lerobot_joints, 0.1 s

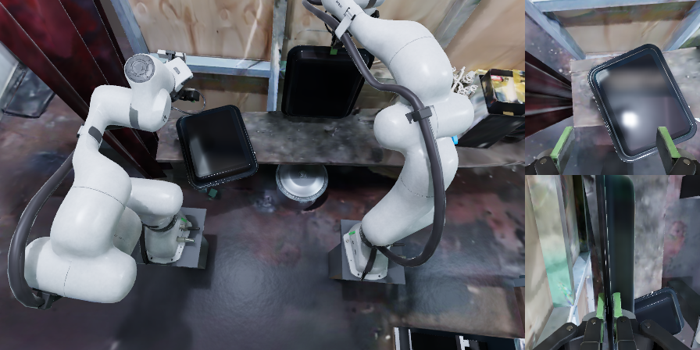R joints 29 15 -11 -78 4 89 110, 579 -185 413, -6 0 -100, -100 -1 6, 7. L joints -2 -62 -12 -161 -5 126 -4, 346 333 376, 45 3 -89, -1 -100 -3, 86. Camera -291 18 1220, 41 1 -91, 8 -100 2
{"right_j1.pos": 29.0, "right_j2.pos": 14.8, "right_j3.pos": -11.0, "right_j4.pos": -78.1, "right_j5.pos": 3.8, "right_j6.pos": 89.2, "right_j7.pos": 109.7, "right_grip.pos": 8, "left_j1.pos": -2.0, "left_j2.pos": -62.3, "left_j3.pos": -11.5, "left_j4.pos": -160.6, "left_j5.pos": -5.1, "left_j6.pos": 125.6, "left_j7.pos": -4.4, "left_grip.pos": 100}

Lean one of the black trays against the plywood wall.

{"right_j1.pos": 28.3, "right_j2.pos": 17.4, "right_j3.pos": -11.2, "right_j4.pos": -74.2, "right_j5.pos": 4.3, "right_j6.pos": 87.1, "right_j7.pos": 110.0, "right_grip.pos": 0, "left_j1.pos": -2.0, "left_j2.pos": -62.3, "left_j3.pos": -11.5, "left_j4.pos": -160.6, "left_j5.pos": -5.1, "left_j6.pos": 125.6, "left_j7.pos": -4.4, "left_grip.pos": 100}
